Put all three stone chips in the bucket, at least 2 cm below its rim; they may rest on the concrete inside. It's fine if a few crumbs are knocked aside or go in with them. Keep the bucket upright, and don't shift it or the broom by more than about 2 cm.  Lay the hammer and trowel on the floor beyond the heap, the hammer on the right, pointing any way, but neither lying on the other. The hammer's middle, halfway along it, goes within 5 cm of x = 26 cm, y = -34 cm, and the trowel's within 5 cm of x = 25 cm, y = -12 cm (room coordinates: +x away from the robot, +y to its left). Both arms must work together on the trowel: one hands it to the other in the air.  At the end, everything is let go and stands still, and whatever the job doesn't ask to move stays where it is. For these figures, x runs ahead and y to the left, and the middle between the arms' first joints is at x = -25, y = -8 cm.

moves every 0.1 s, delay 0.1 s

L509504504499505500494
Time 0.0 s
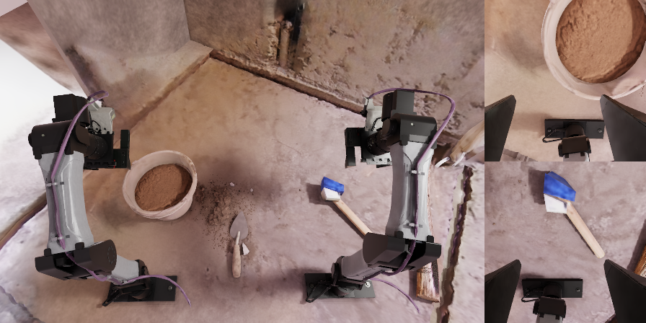C557 R582668359500589546600499500087 L406666355499589546600499505087

L518508507498510500494
L530513512497516501492
L536516516497520501495
L531514515498517501500
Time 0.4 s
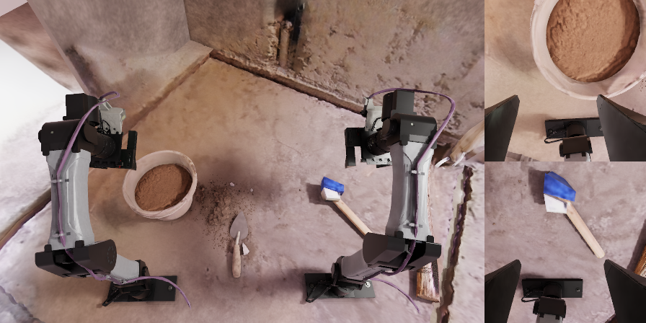C557 R582668359500589546600499500087 L413669358504590543600499492077

L531514514498517502494
L535514514498519501494
L532513513499518501500
L533515514498518501494
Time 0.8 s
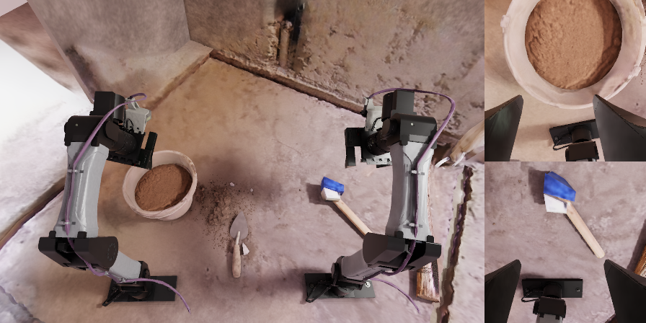C557 R582668359500589546600499500087 L423673363510592539596500474072

L537515514498519501494
L536513513499519501500
L537513513499519501494
L538513513500519501495
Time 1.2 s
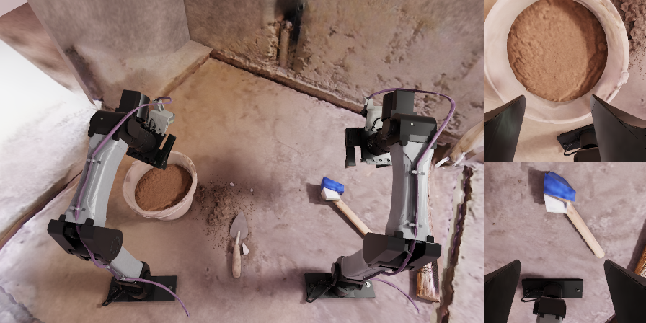C557 R582668359500589546600499500087 L434679367514593534590502457064

L538512513500519500500
L539513512500519500494
L541513512501520500494
L541511513501519499500
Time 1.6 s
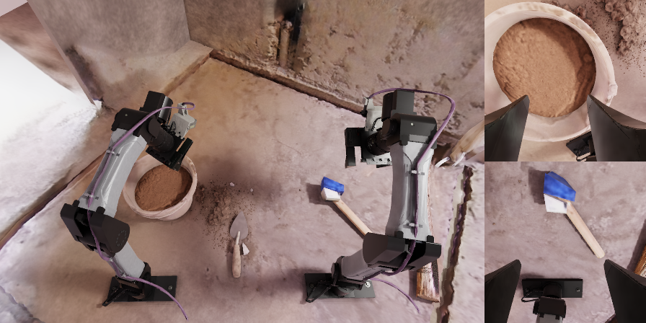C557 R582668359500589546600499500087 L445685370518594528580502441056

L541513512501520499494
L541515513501520498495
L542515511501520498500
L541518511501520498494
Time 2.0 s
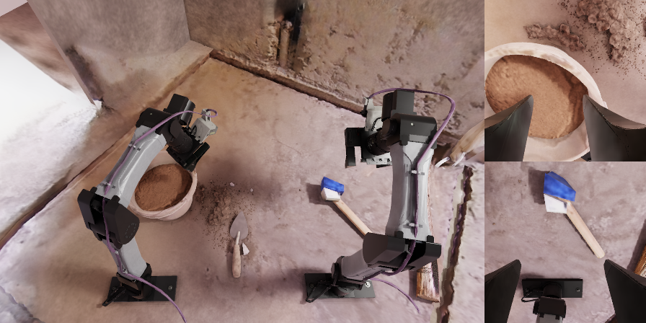C557 R582668359500589546600499500087 L457692374521595521568502427051

L541520512501520498494
L539520511501520498500
L538522511500521498495
L538523511500522498495
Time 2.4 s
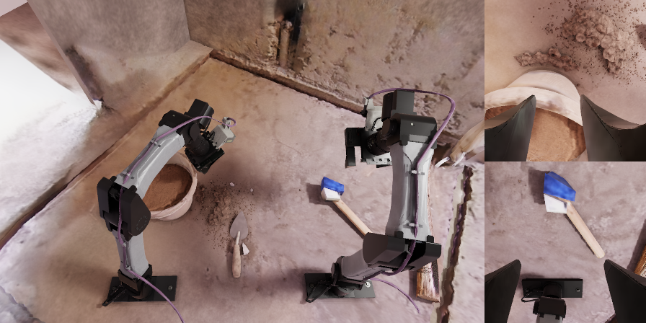C557 R582668359500589546600499500087 L467702377523596515553501415043

L534520511500521498500
L535522510500522498500
L536523510501523498500
L533520508501521498500
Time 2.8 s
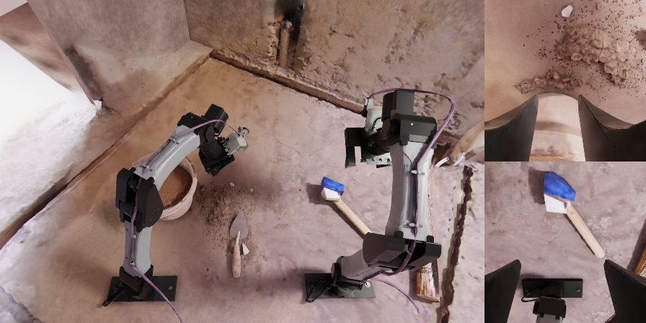C557 R582668359500589546600499500087 L475711380524597508535499406041

L532521506501520498500
L530520507501518497500
L528519506501517497500
L526517505500515497500
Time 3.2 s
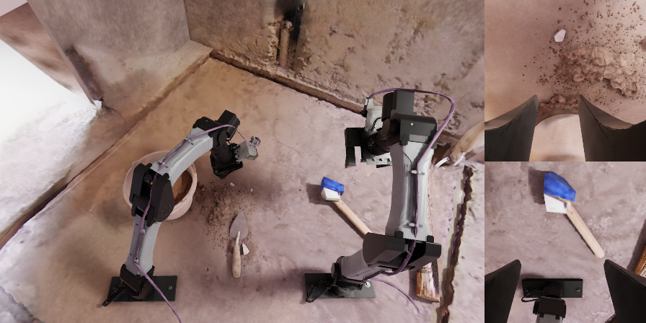C557 R582668359500589546600499500087 L482720381523597502519498402041

L520509504501511496500
L518507503501509496500
L516507503501507496500
L515509501500506496500
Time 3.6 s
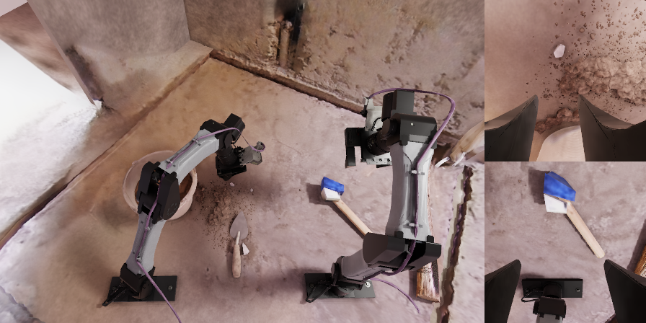C557 R582668359500589546600499500087 L485723382523597501511498401041

L514511501500506496500
L513510499499505497500
L511512497498505498500
L511515496498505498500
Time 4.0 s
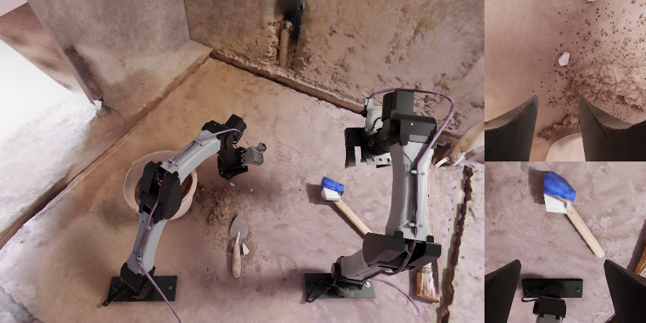C557 R582668359500589546600499500087 L486725383524597501508499400041

L511513497498505498500
L509510495498504498500
L509509495498504498500
L508507495498503498500
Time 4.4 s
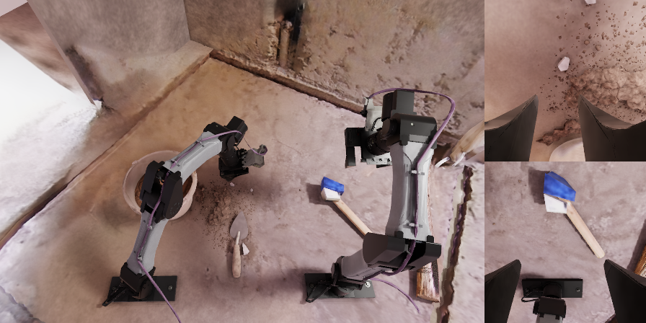C557 R582668359500589546600499500087 L487727383524597501507499400041

L508506496498503498500
L508506496498503498500
L508506496498503498500
L507505496498502498500
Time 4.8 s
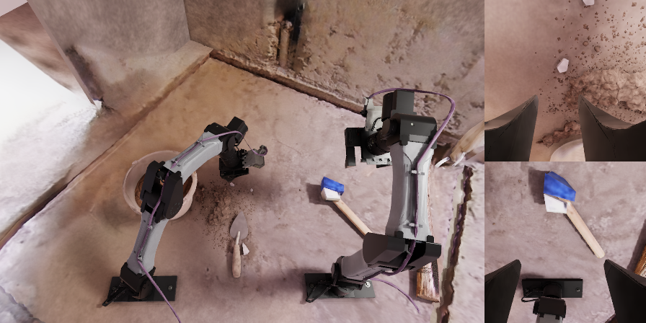C557 R582668359500589546600499500087 L488728383525597500505498400041

L505503497
L502501499
hold
hold
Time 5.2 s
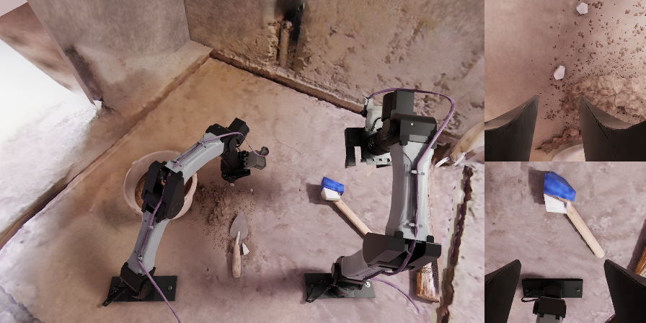C557 R582668359500589546600499500087 L489728382526597498504497400041

hold
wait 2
L500508501501501500495
L501517501501502500495
L499523498
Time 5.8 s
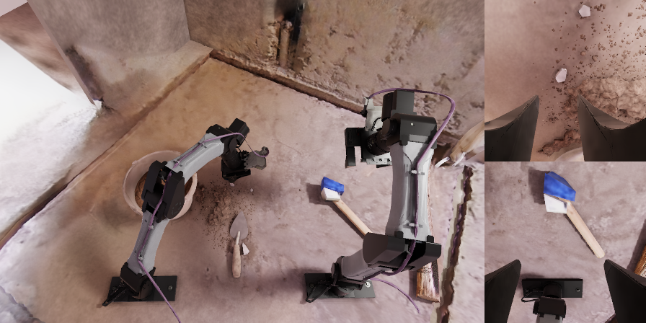C557 R582668359500589546600499500087 L490731383527596499503498400036

L499523497499502501500
L499520497
L500515497499502501500
L500512498
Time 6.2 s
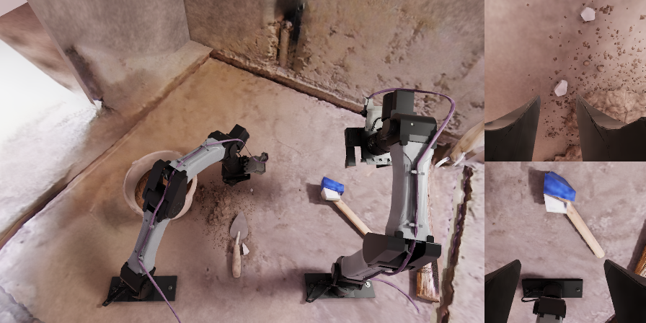C557 R582668359500589546600499500087 L490738383526597498502498400036

L501510498
L500510498
L500509497
L500509498
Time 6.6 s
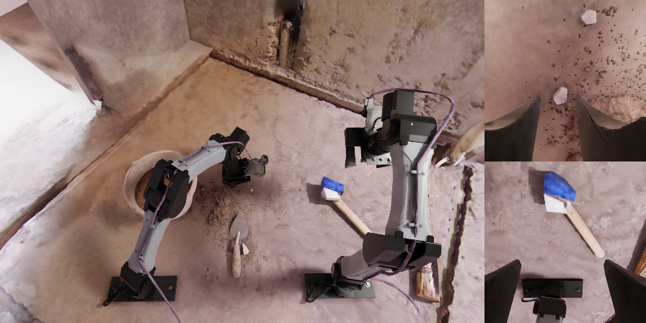C557 R582668359500589546600499500087 L490740383526597498501498400036

L500509498
L500506498
L499504497
L499504497
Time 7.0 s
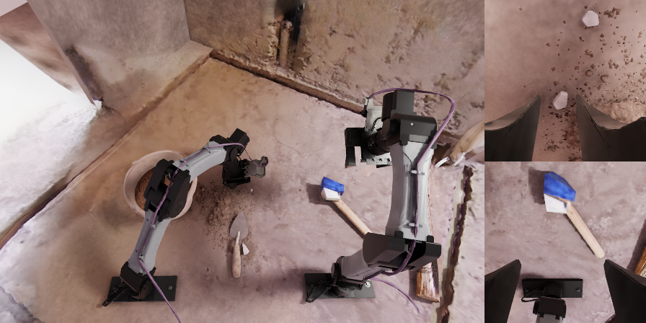C557 R582668359500589546600499500087 L490742383526596499501498400036

L499504497
L499504497
L499504497
L499504497499501501492
L499504497499501501492
L499504498500501501484
L499504499500500501484
L498504500500500501485
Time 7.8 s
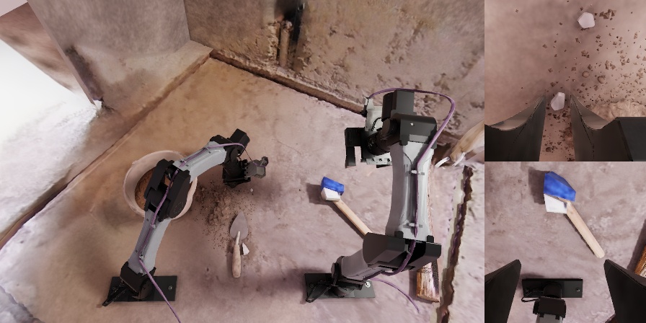C557 R582668359500589546600499500087 L491742382527596497500497400017

L497504501500500501488
L496504501500500502490
L496504501500500502490
L496504501500500502494
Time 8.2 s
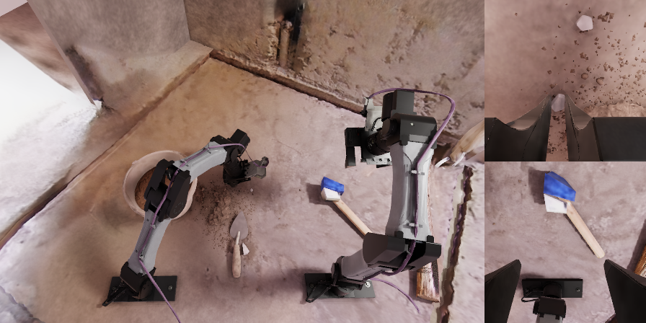C557 R582668359500589546600499500087 L491742382527596498500497400014

L497504501500500502494
L497504501500500502494
L497503501
L497503501
L497503501
L497503500
L497503500
L497503500
L497503500
L497503500
L497503500
L497503500
L497503500
L497503500
L499494502501500500490
L500485504502500499490
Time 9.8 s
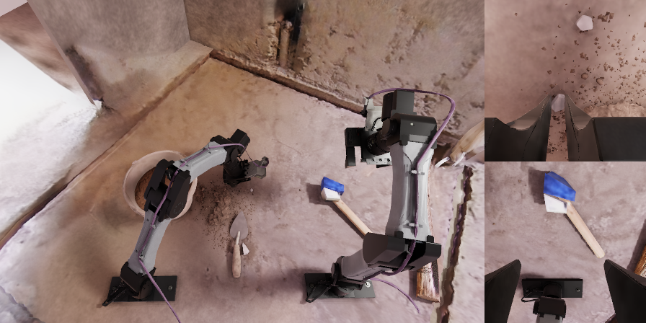C557 R582668359500589546600499500087 L491742382527596498500497400013

L500468506504499498490
L499452507506498497490
L493435505507494495490
L487419502508490492490
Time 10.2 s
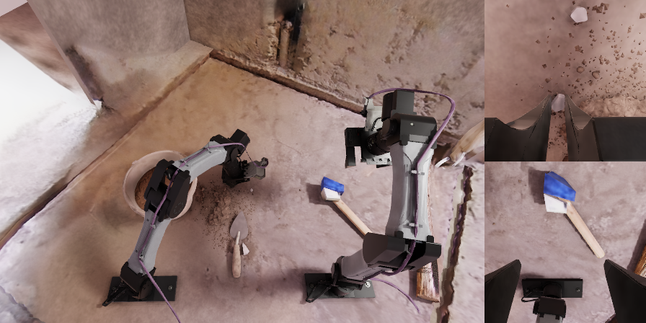C557 R582668359500589546600499500087 L489740380524597496500495400013

L491424504509491491490
L482423499508487490490
L472430490505484492490
L465427484503482493490
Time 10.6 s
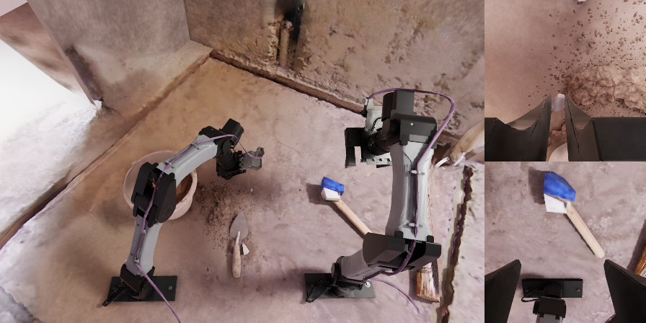C557 R582668359500589546600499500087 L483723379528596503507501400013

L465420484505481492490
L464420484506482491490
L461425481505483492490
L459442483503484493490
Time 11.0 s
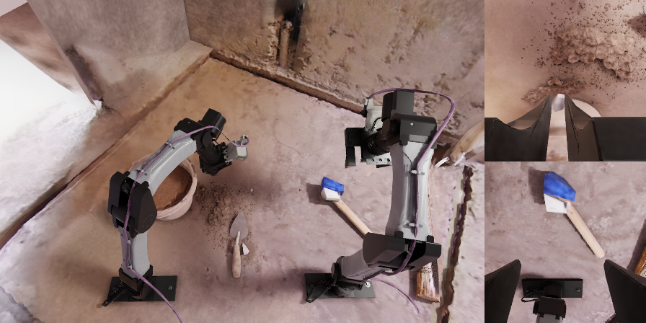C557 R582668359500589546600499500087 L471704374530595509523502403013

L458458485502485494490
L467470487501488494490
L468483487500489495490
L469491488500489494490
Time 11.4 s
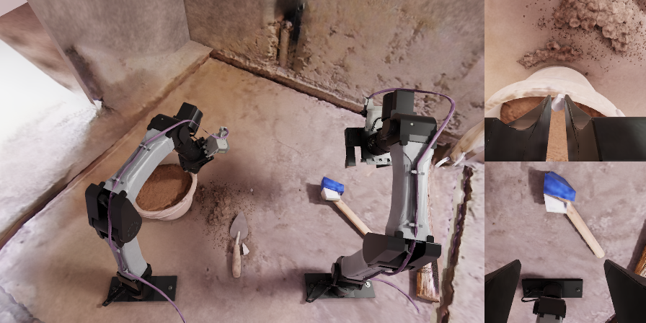C557 R582668359500589546600499500087 L458699371528595511534501406013

L466495488500489494490
L472499491502490493490
L480501492503492493490
L487501492504494493490
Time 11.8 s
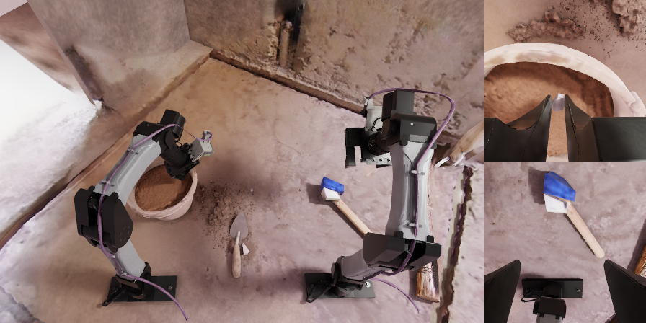C557 R582668359500589546600499500087 L446707369527596511545497411013

L490497494504496494490
L494491495504497494490
L499489497505498494490
L502488499506498494490
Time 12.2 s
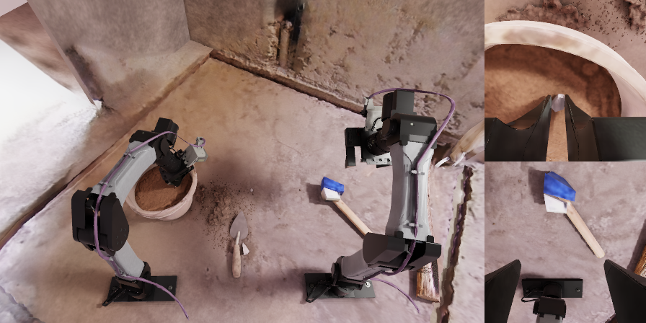C557 R582668359500589546600499500087 L443712367527596510548496412013

L503488499506498494490
L503489499505498494490
L503492498503498494490
L503494498503498495490
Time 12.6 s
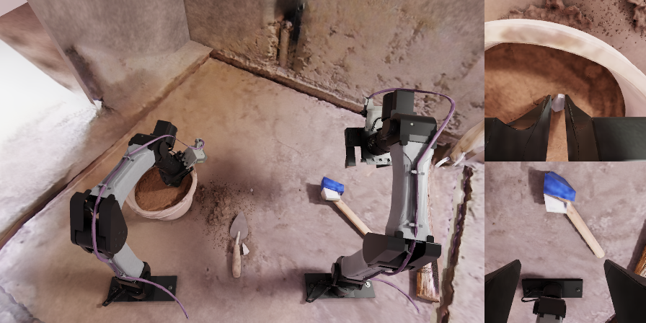C557 R582668359500589546600499500087 L442713367528595513548497412013

L503496497502498495490
L504494496502498495490
L504493496501498495490
L504493496501499495490
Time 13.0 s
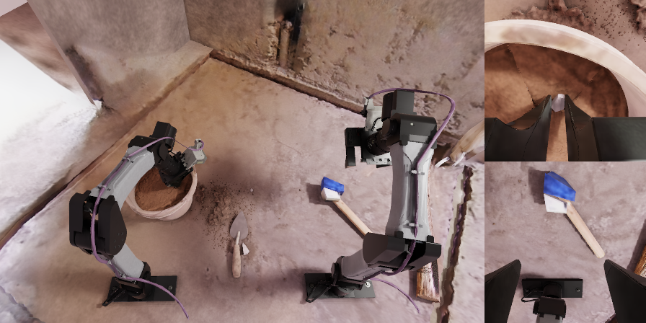C557 R582668359500589546600499500087 L442714368528595514548499412013

L504493496501499496490
L504493496501498496490
L504493496500498496520
L504493496500499496520
L503493497500499496516
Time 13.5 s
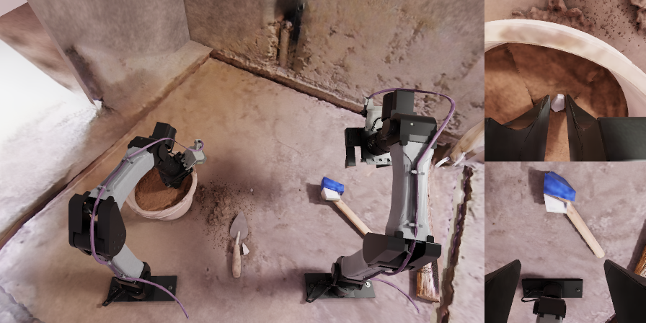C557 R582668359500589546600499500087 L443714368529594516548500413031

L503493496500499497500
L502494497
L501495497
L500496501
